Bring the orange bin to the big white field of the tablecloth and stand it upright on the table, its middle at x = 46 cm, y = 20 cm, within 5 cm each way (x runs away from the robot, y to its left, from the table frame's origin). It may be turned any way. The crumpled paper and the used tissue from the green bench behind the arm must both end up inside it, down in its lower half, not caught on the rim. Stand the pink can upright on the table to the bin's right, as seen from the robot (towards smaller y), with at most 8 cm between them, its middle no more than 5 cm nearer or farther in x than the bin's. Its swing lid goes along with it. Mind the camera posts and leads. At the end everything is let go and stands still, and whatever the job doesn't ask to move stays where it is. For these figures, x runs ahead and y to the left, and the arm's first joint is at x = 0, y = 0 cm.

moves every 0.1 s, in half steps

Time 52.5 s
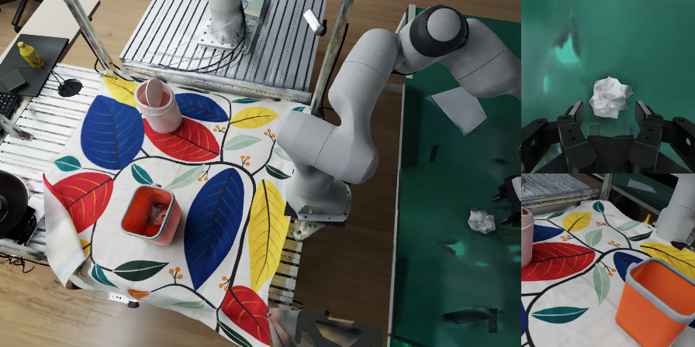C566 R681721316498600499500501600059e592629390

R521514498
R512510497
R507504498
hold
hold
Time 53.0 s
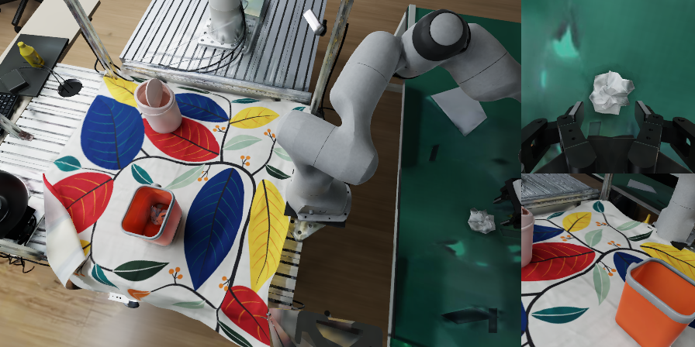C566 R684723315499600500500500600059e594631389

R498496503
R498496503
R496496502
R496496502
R496496502
R496496502
R496496502
R496496502
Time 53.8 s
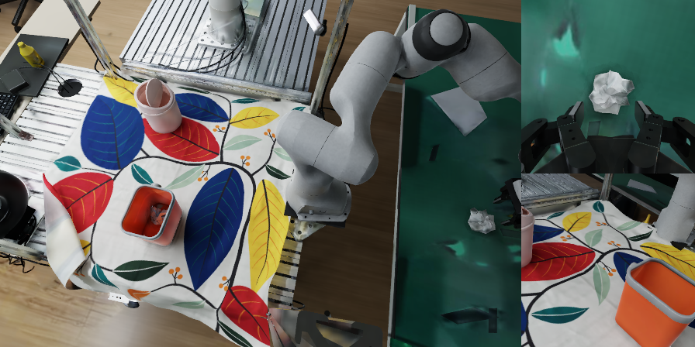C566 R684723315499600500498500600059e594631389

R500512503500500500526
R504528505500500500526
R508550506500500500525
R513568502500500500512
R516584495
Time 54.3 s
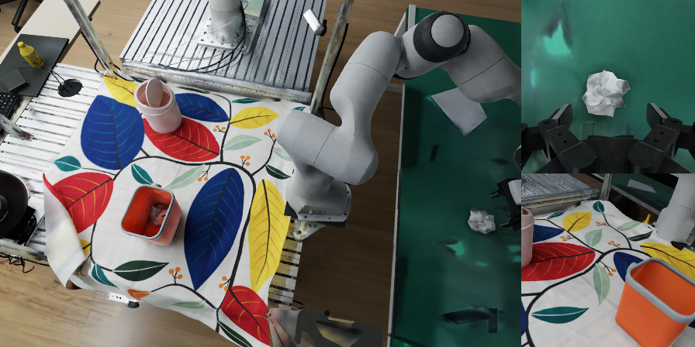C566 R684728318500600502499498600085e595632389

R518592489
R520590487
R518582486494500501500
R517570487494500501500
R514550491
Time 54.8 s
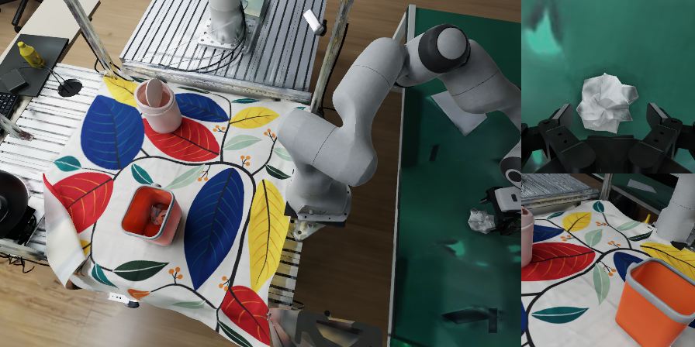C566 R685741317500600502499498600085e598638388

R515542494e517520487
R515536494e515516486
R514534495
R514532495
R514532495
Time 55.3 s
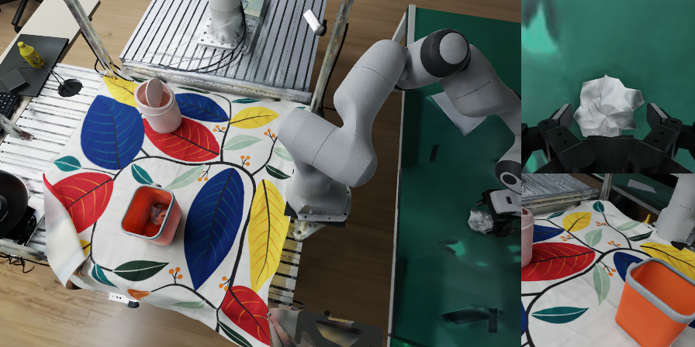C566 R685746317500600501499499600085e599641387

R514532495
R512534494
R512530494
R512526494
R512520494
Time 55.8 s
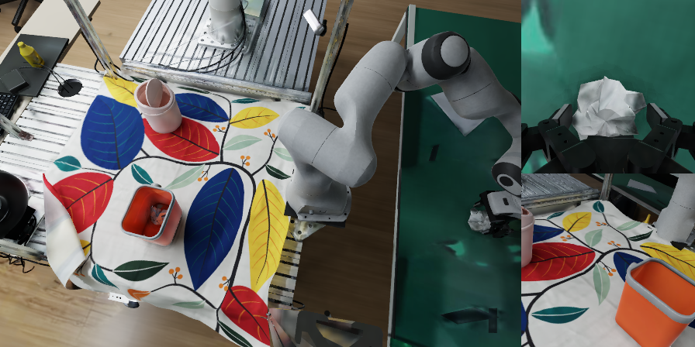C566 R685749317500600501499499600085e600642386

R513516492
R512514494
R511514496
R508510496
R504506498
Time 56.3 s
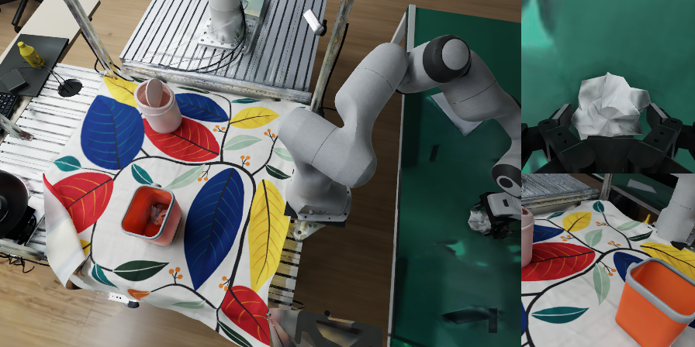C566 R687751316500600500498500600085e601643386

hold
hold
hold
hold
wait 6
R499496502500500500460
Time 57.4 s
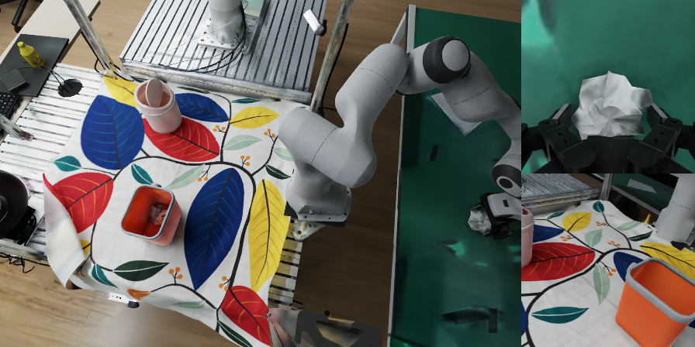C566 R687752316500600500499500600084e601644385

R499496502500500500460
R499496502500500500460
R499496502500500500460
R499496502500500500460
R498496503500500500460
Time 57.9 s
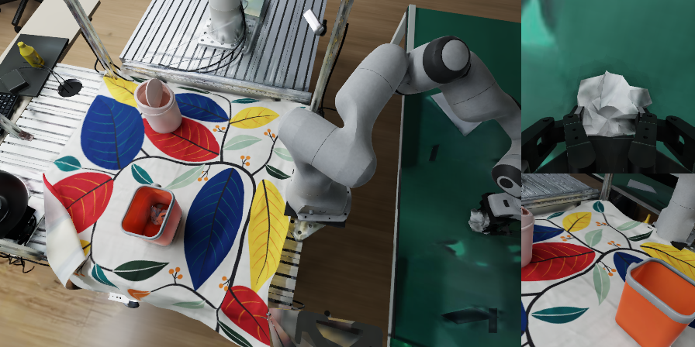C566 R687751316500600500499500600050e601644385

R498496503500500500460
R498496503500500500460
R496466502
R497436500
R493396500
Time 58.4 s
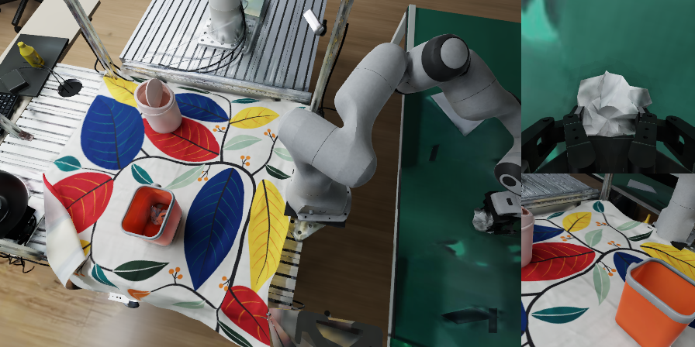C566 R689747316502600499499501600050e600642386

R482368501
R460352493504500505490
R442348487505502506490e456388499
R425370477505502506490e454392495
R414392471506502505490
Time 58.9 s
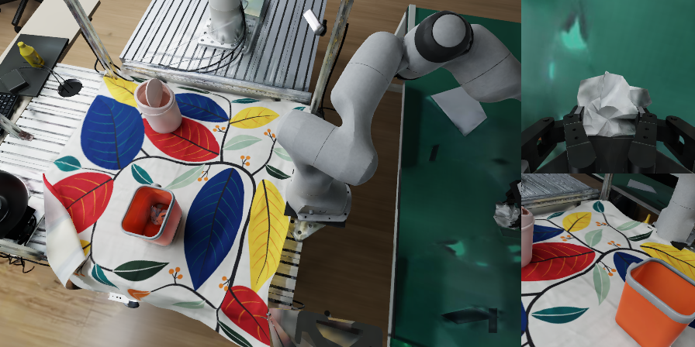C566 R686720312502600497500503600050e594629387

R396416463506502505490
R383430453506500505490
R381446452505498506490
R386458456505496506490
R397466461504496505490
